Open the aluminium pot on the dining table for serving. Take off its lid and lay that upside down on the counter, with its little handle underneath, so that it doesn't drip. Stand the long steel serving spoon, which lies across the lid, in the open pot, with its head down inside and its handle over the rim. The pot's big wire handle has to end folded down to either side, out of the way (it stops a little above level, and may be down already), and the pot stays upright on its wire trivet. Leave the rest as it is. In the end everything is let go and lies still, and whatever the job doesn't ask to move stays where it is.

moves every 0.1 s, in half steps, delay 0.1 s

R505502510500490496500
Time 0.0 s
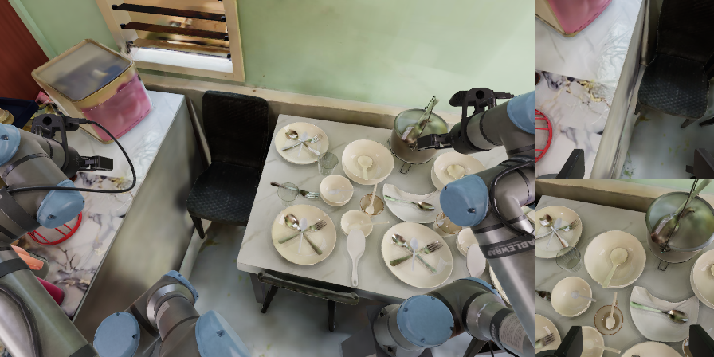C556 R609662379499587550600501501087 L386664369496587549600502505088

R510504523500478494500
R523510546503456488500
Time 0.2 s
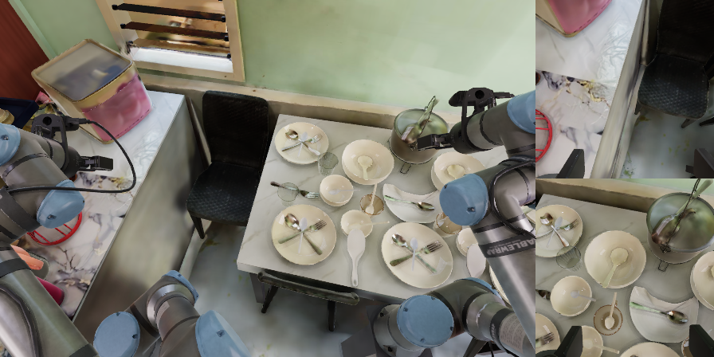C556 R609662380498587550600500505087 L386664369496587549600502505088

R530510562503442484500
R537514575504430478494
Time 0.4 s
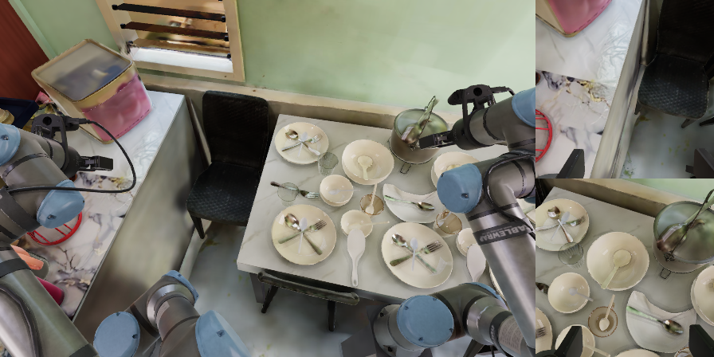C556 R612664386493586550597494525087 L386664369496587549600502505088

R537512577504428478494
R539514577504426478492
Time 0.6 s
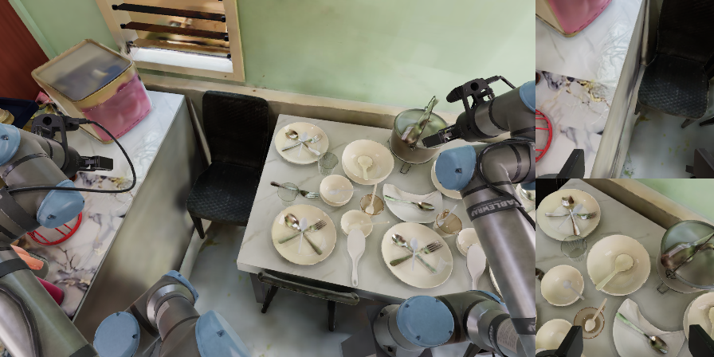C556 R614665391489587548591489541084 L386664369496587549600502505088

R539514577506426478500
R539516577506426478495
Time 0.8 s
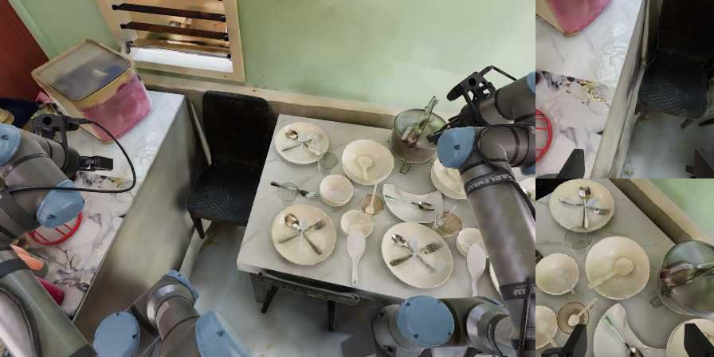C556 R619667400482587545573481566079 L386664369496587549600502505088

R539516577506428478500
R541514575504428478494
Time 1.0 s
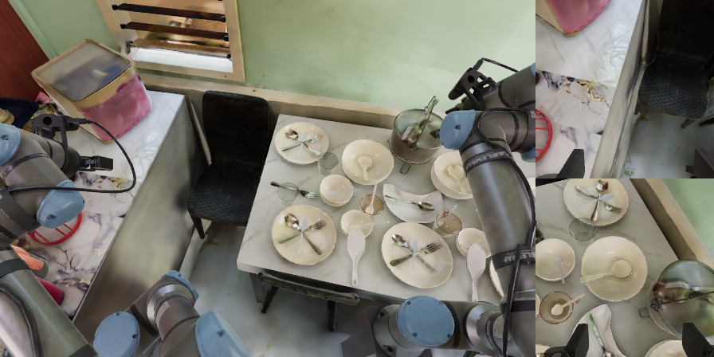C556 R622668407478588542554475580076 L386664369496587549600502505088

R541516575504426478500
R541516575504426478495
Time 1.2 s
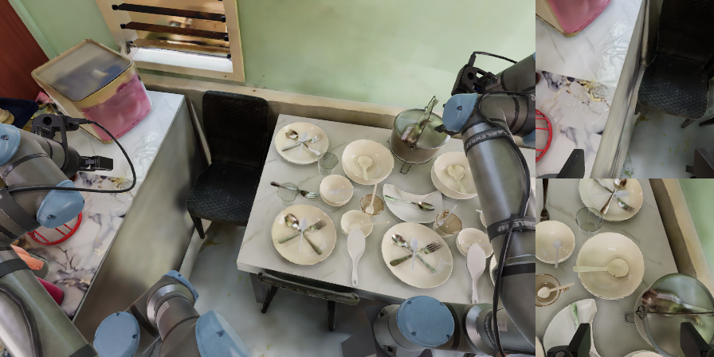C556 R626670414475589538532471590073 L386664369496587549600502505088

R539516577504426478500
R539516575504428478495
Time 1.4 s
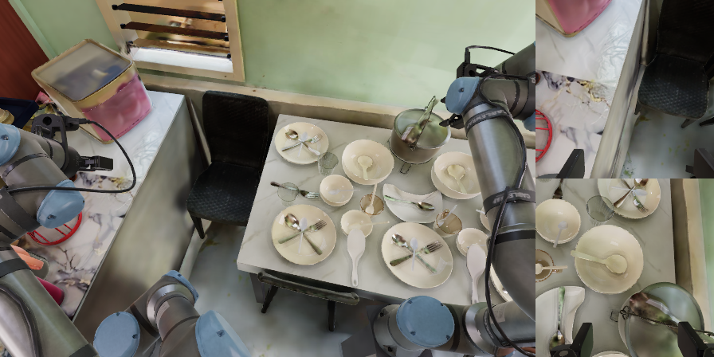C556 R629671421473591532508469595071 L386664369496587549600502505088

R539516575504426478500
R541516575504426478495
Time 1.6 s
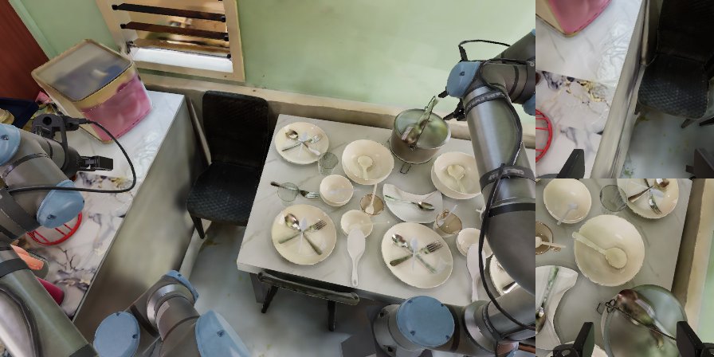C556 R632672426472592528489468594069 L386664369496587549600502505088

R543516577504426476500
R543518575504428476495
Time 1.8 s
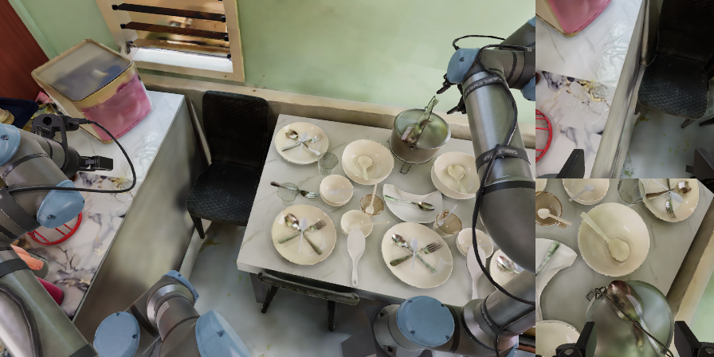C556 R636674433473594523465469588067 L386664369496587549600502505088

R541518575504428478500
R537534577504428478494
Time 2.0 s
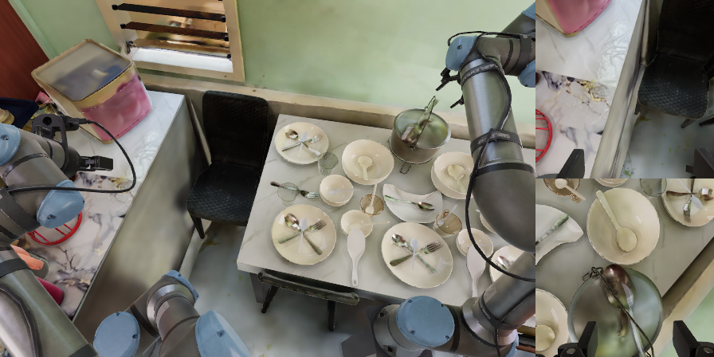C556 R640676441476596516438472574063 L386664369496587549600502505088

R535550579504428478500
R514588557501450484500
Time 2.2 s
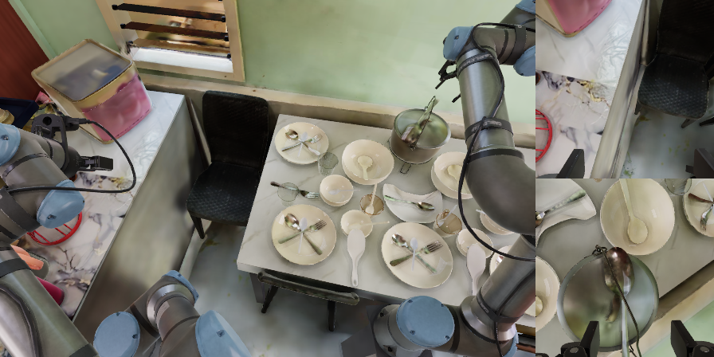C556 R644680448479597512421476557060 L386664369496587549600502505088

R493614540501472492500
R483602517500494498500
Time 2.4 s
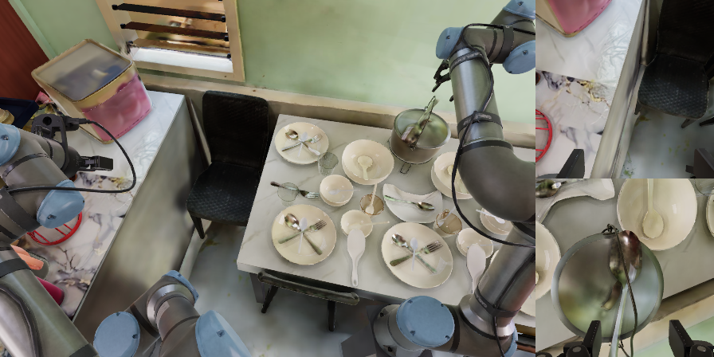C556 R644686452481598511416478549060 L386664369496587549600502505088

R487574511
R494534506
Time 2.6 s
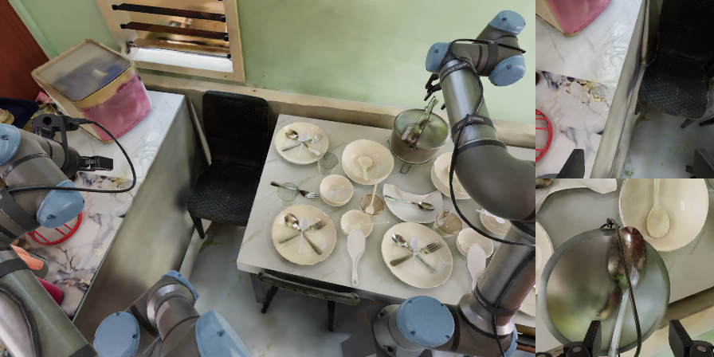C556 R642696453481598510414479547060 L386664369496587549600502505088

R496516504
R498502502
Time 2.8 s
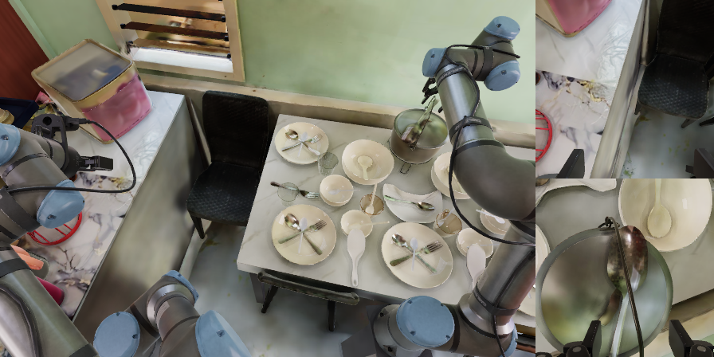C556 R642699454481598510415479547060 L386664369496587549600502505088

hold
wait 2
R483502511500500500476
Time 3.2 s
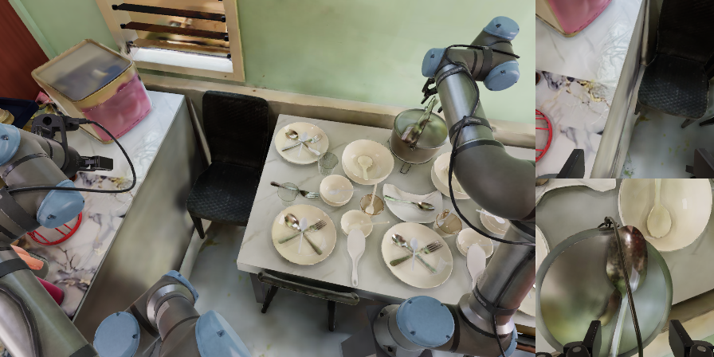C556 R642699454481598510415479547060 L386664369496587549600502505088

R464504522500500500476
R444510532500500500471
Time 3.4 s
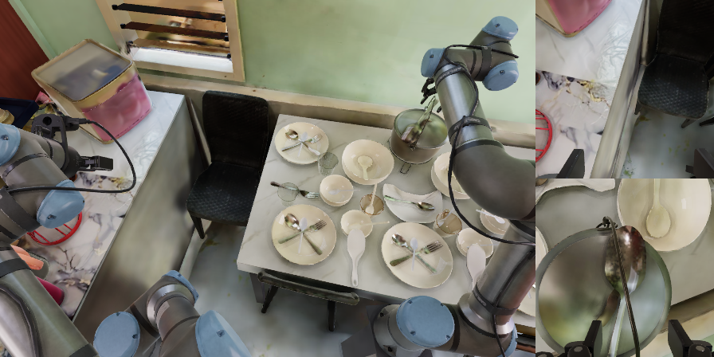C556 R639699455481598510415479548041 L386664369496587549600502505088

R437516536500500500489
R435526538500500500494
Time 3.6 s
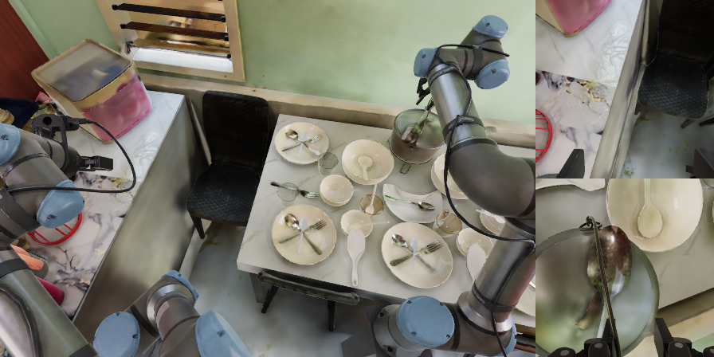C556 R633700458481598510415479548029 L386664369496587549600502505088

R439532538
R443540534
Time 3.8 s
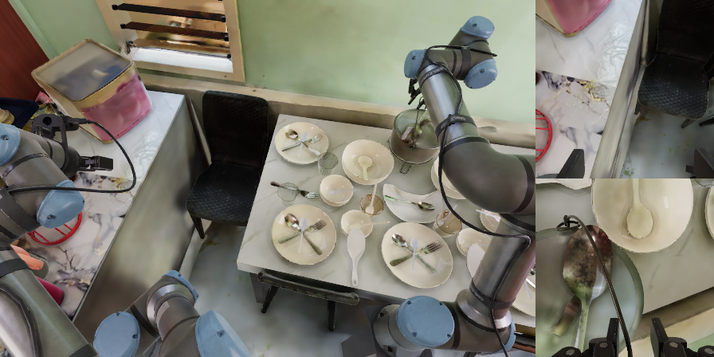C556 R628703462481598510415479547030 L386664369496587549600502505088

R446548530
R452556525
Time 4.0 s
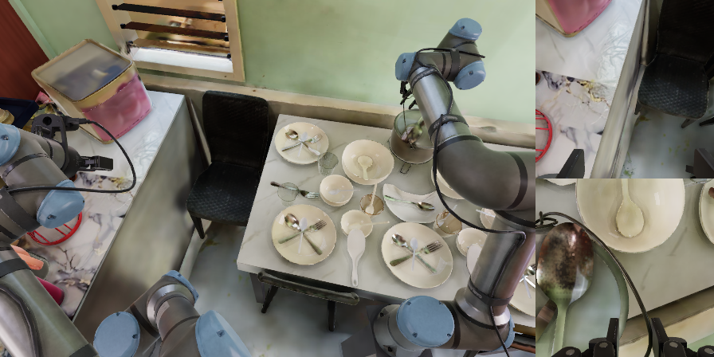C556 R623707465481598510415479547030 L386664369496587549600502505088

R456558523
R469550516
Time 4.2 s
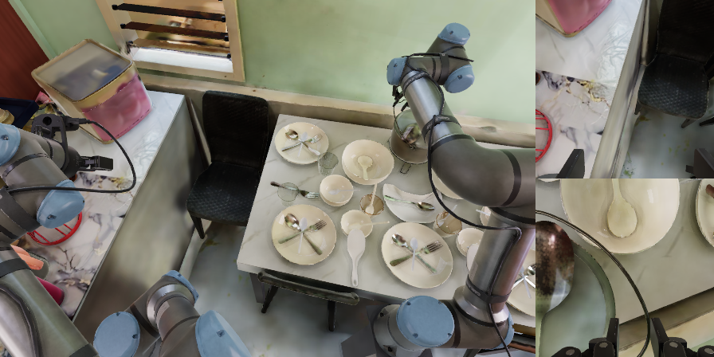C556 R618712467481598510415479547030 L386664369496587549600502505088

R479538513
R492520505
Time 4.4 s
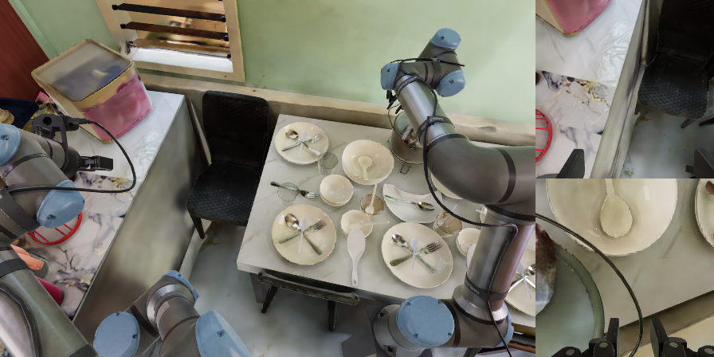C556 R617715468481598510415479547030 L386664369496587549600502505088

R496510504
hold
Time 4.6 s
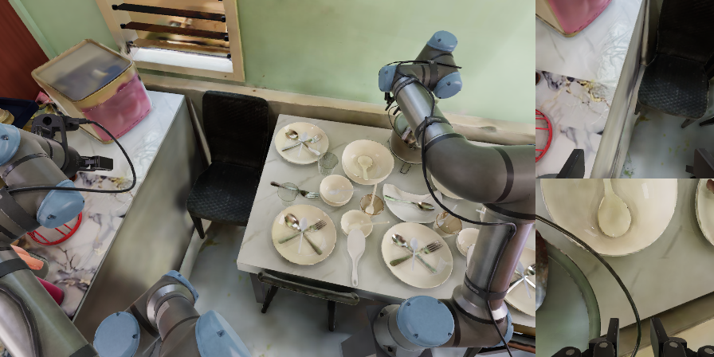C556 R616717468481598510415479547030 L386664369496587549600502505088

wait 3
R502474500500500500507
R502450500500500500507
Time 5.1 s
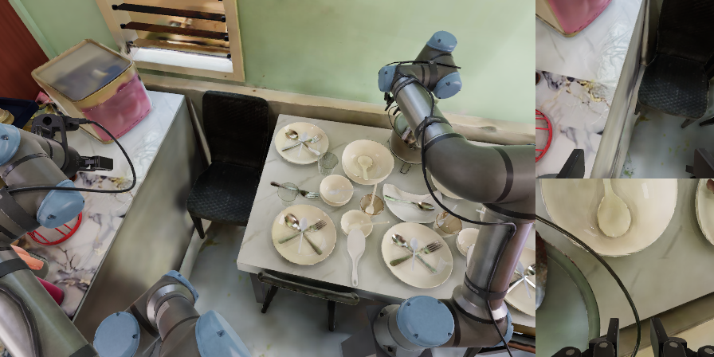C556 R616717468481598510415479548030 L386664369496587549600502505088

R547436513503506492515
R594442527503512482508
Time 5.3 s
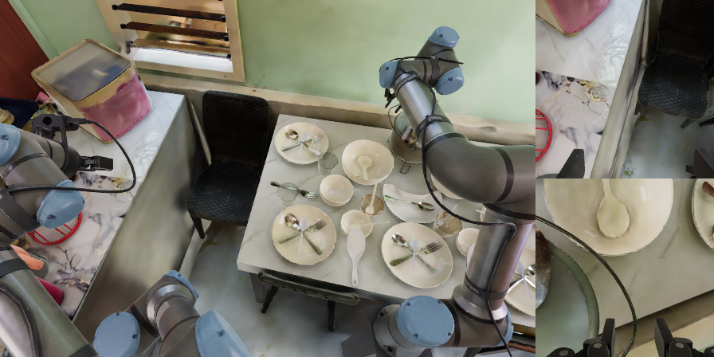C556 R617711469482598510415480548037 L386664369496587549600502505088

R644476540504518474507
R655508543504520472500
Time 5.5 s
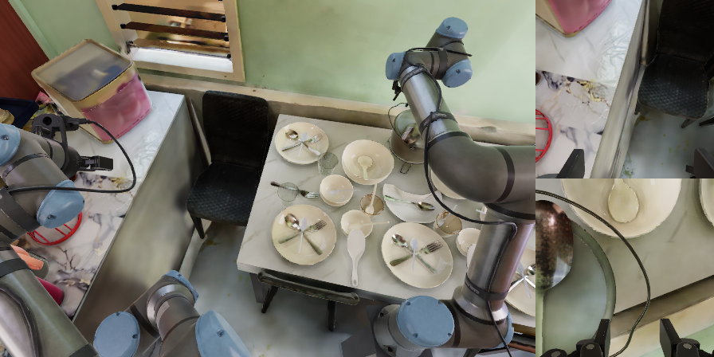C556 R626707472489599512416484551045 L386664369496587549600502505088

R661526543506522472500
R655522543506522472500
